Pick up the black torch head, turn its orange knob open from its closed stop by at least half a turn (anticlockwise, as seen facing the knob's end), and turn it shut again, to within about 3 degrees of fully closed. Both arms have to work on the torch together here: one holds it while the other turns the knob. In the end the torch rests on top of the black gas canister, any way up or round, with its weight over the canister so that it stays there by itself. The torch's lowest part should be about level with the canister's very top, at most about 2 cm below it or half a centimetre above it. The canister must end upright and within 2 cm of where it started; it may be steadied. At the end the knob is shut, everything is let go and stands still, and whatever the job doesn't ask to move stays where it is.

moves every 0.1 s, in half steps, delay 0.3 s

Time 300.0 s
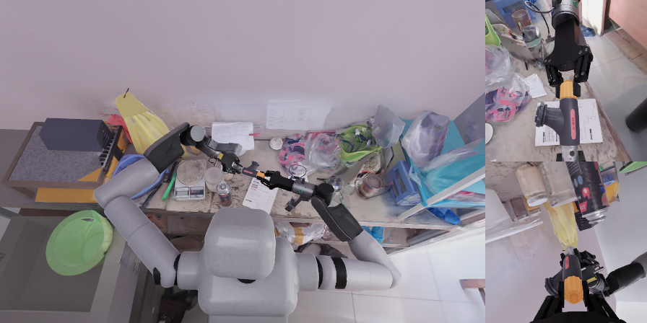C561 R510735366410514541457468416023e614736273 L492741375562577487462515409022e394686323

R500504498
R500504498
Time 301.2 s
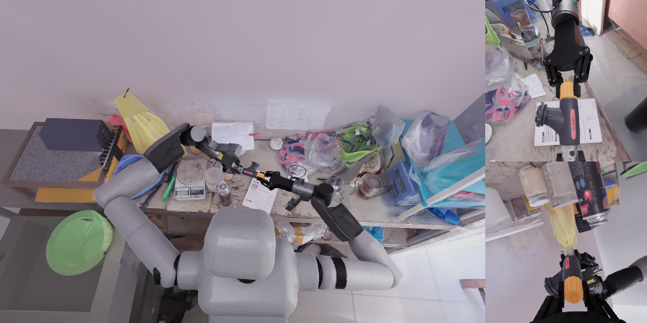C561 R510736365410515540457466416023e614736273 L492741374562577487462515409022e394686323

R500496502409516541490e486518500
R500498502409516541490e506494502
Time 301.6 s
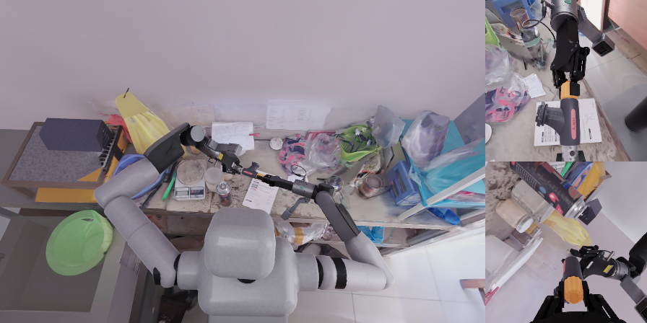C561 R510736365410515540465420452023e610742272 L492741374562577487462515409022e394686323

R500500500395518545490
R500502498397516543490
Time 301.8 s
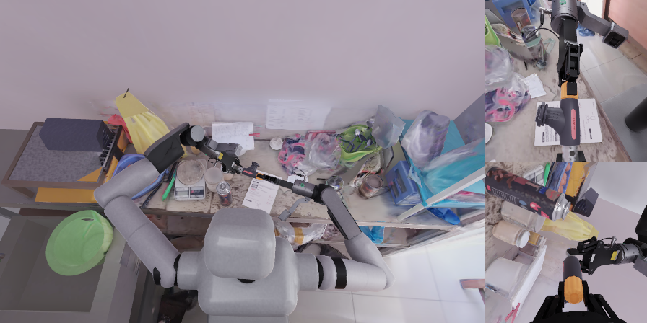C561 R510736365410515540476405481023e610741272 L492741375562577487462515409022e394686323

R500502498399514543490
R500500500407514539490
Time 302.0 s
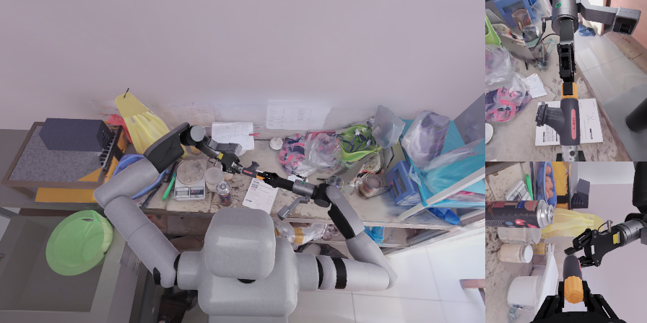C561 R510736366410514541492402517023e612739272 L492741375562577488463516409022e394686323

R500500500409514537490
R500500498409516539490
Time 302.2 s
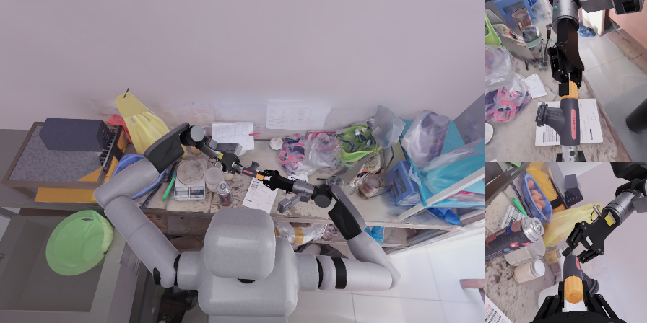C561 R510736366410514541511416553023e613737272 L492741375562577488463515409022e394686323

R500500498409516539490
R500500500409516541490
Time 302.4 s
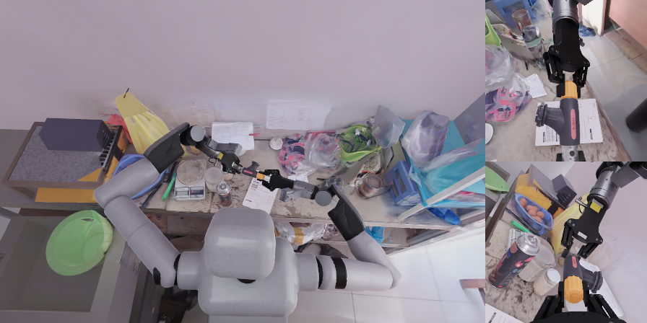C561 R510736366410515540525442578023e613737272 L492741375562577488463515409022e394686323

R500498502407516541490
R500498502409516541490
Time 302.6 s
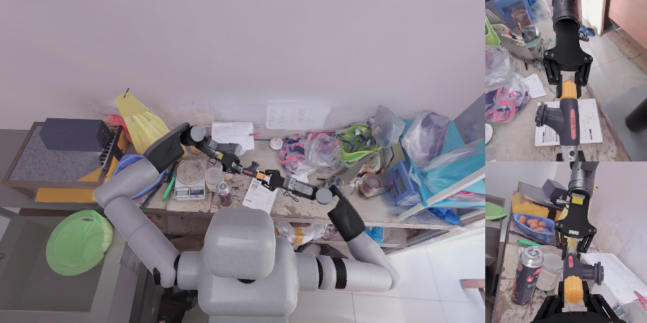C561 R510736365410515540536477590023e612738271 L492741375562577487462515409022e394686323

R500496502427512532490
R500496502445510524490e472530497
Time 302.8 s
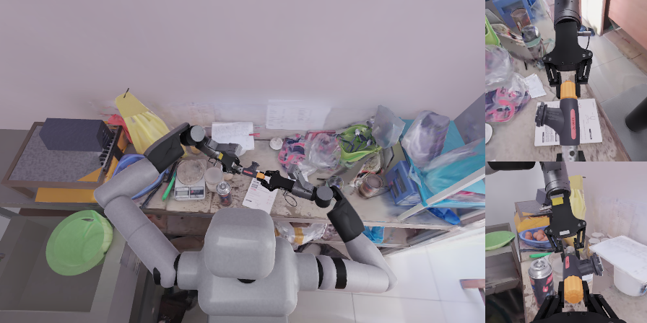C561 R510736365410515540542515589023e610741270 L492741375562577487462515409022e394686323

R500496502474506513490e486514498
R502496500494502504490
